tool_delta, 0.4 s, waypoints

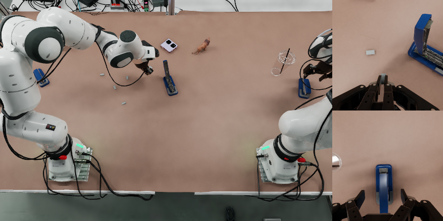R 805 1054 674, 0 100 0, 97 0 -23, 80. L -122 1081 739, 15 98 11, 73 -3 -68, 10. Camera 1137, -1 91 42, 100 1 0

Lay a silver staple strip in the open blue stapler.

R500500500 L492601481511489445490
